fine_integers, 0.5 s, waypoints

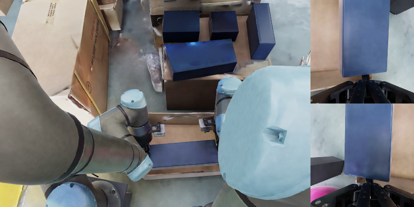R 278 -154 229, -41 -9 -91, 88 23 -42, 0. L 200 131 229, -40 -12 -91, -88 -23 42, 0. Camera 81 -4 1058, 39 16 -91, 18 -98 -9
27779,-15363,22917,-17373,-22341,4745,0,19990,13150,22926,21959,-16926,-3563,12

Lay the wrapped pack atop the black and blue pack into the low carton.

27686,-15160,20849,-17327,-22290,4691,0,20098,12646,21031,21914,-16914,-3416,0
